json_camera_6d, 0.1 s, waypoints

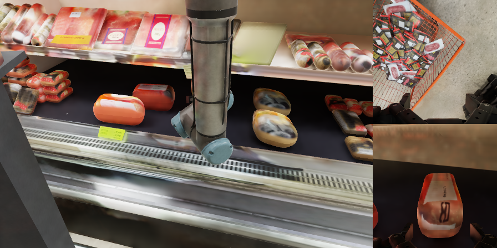R 70 -103 1007, -9 -10 99, 100 -5 8, 88. L -640 -87 -394, -47 78 42, 14 54 -83, 87. Camera 508, 0 -83 -55
{"right": {"position": [0.070, -0.103, 1.007], "rotation": [-0.045, -0.993, -0.107, 0.995, -0.054, 0.083], "gripper": 0.088}, "left": {"position": [-0.640, -0.087, -0.394], "rotation": [0.872, 0.332, 0.360, 0.139, 0.536, -0.833], "gripper": 0.087}}

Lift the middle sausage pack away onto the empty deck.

{"right": {"position": [0.067, -0.110, 1.021], "rotation": [-0.047, -0.993, -0.106, 0.995, -0.056, 0.086], "gripper": 0.088}, "left": {"position": [-0.640, -0.087, -0.394], "rotation": [0.872, 0.332, 0.360, 0.140, 0.536, -0.833], "gripper": 0.087}}
